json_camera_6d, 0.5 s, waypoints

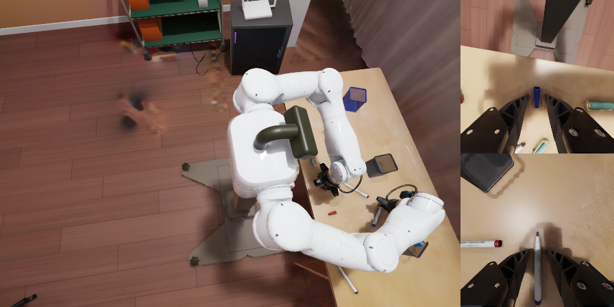R 688 249 1017, 10 20 98, 83 52 -19, 30. L 431 141 1056, 0 34 94, -30 -90 32, 31. Camera 1060, 0 -33 -94
{"right": {"position": [0.688, 0.249, 1.017], "rotation": [0.542, -0.833, 0.112, 0.834, 0.518, -0.188], "gripper": 0.030}, "left": {"position": [0.431, 0.141, 1.056], "rotation": [-0.953, 0.284, -0.105, -0.303, -0.896, 0.325], "gripper": 0.031}}

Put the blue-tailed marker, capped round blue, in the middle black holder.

{"right": {"position": [0.687, 0.250, 1.022], "rotation": [0.544, -0.832, 0.112, 0.834, 0.520, -0.183], "gripper": 0.000}, "left": {"position": [0.430, 0.142, 1.061], "rotation": [-0.955, 0.280, -0.096, -0.295, -0.903, 0.311], "gripper": 0.000}}
